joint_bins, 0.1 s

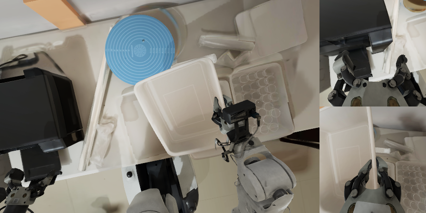R joints -95 -65 112 -130 -56 -5 61, 442 -353 249, 87 8 -48, 10 -99 2, 7. L joints 110 -80 -121 -133 52 -29 -61, 353 342 195, 77 -22 -60, -27 -96 0, 120. Camera 481 -164 710, -4 0 -100, -25 -97 0

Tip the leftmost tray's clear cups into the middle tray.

128 126 123 127 126 134 131 0 128 128 128 128 128 128 128 255
